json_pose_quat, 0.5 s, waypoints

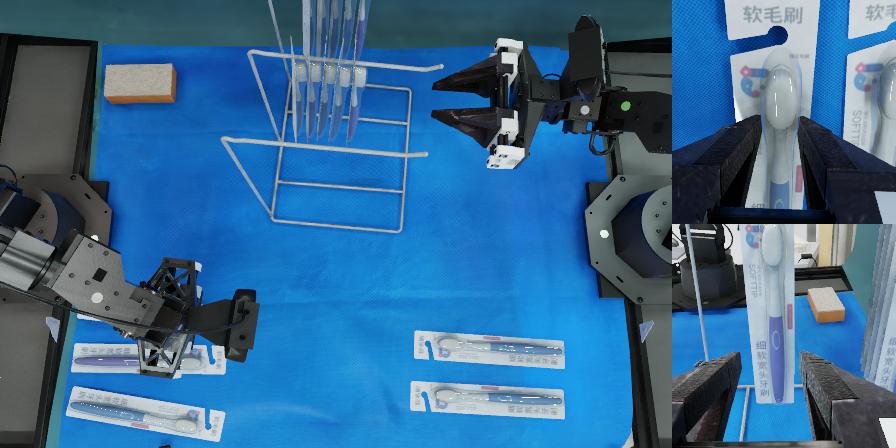R 129 -108 215, 8 100 -2, 100 -8 -2, 33. L -126 240 23, 0 4 -100, -99 12 0, 20. Camera -162 28 768, 24 -1 -97, 0 -100 1
{"right": {"position": [0.129, -0.108, 0.215], "rotation": [0.479, -0.530, -0.478, -0.511], "gripper": 0.033}, "left": {"position": [-0.126, 0.240, 0.023], "rotation": [0.014, -0.664, 0.748, 0.015], "gripper": 0.020}}

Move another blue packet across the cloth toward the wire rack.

{"right": {"position": [0.128, -0.108, 0.216], "rotation": [0.479, -0.529, -0.478, -0.512]}, "left": {"position": [-0.125, 0.113, 0.065], "rotation": [0.011, -0.815, 0.579, 0.006], "gripper": 0.005}}
